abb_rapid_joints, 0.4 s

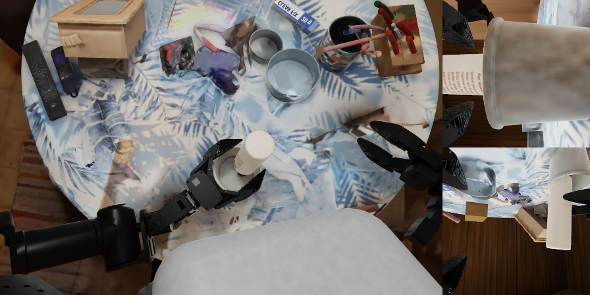R joints -40 -92 87 -112 41 -17 -40, 347 -235 219, 58 80 -18, 12 13 98, 92. L joints -13 51 -80 -106 -159 30 -24, 293 -25 145, 65 -76 -6, 76 65 1, 79. Camera 169 40 896, 18 1 -98, 6 -100 0
T_ROB_R: MoveAbsJ [-40.0,-92.1,86.8,-112.2,41.1,-17.1,-39.6], vmax, fine, tool0;
T_ROB_R: g_MoveTo 92.3;
T_ROB_L: MoveAbsJ [-12.9,51.1,-80.1,-106.0,-159.4,29.5,-24.0], vmax, fine, tool0;
T_ROB_L: g_MoveTo 78.9;

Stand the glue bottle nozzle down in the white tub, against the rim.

T_ROB_R: g_MoveTo 92.2;
T_ROB_L: MoveAbsJ [-12.2,52.6,-80.3,-106.7,-160.0,30.4,-24.4], vmax, fine, tool0;
T_ROB_L: g_MoveTo 81.1;
